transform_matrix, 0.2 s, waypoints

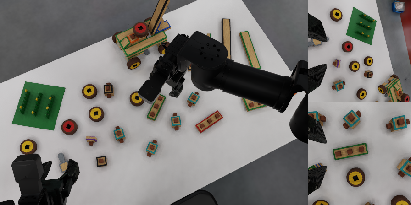R 521 -187 86, 3 7 -100, 88 48 6, 48. L 411 176 203, 58 -21 -79, -34 -94 0, 48. Camera 221 -8 1004, 28 -13 -95, -43 -90 0
right matrix: -0.481 0.876 0.034 0.521 0.876 0.478 0.072 -0.187 0.046 0.065 -0.997 0.086; gripper: 0.048
left matrix: 0.741 -0.340 0.578 0.411 -0.270 -0.940 -0.207 0.176 0.614 -0.002 -0.789 0.203; gripper: 0.048

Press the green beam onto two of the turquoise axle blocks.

right matrix: -0.633 0.774 0.006 0.499 0.774 0.633 0.001 -0.149 -0.003 0.006 -1.000 0.066; gripper: 0.047
left matrix: 0.746 -0.340 0.572 0.412 -0.271 -0.941 -0.204 0.177 0.608 -0.003 -0.794 0.203; gripper: 0.047
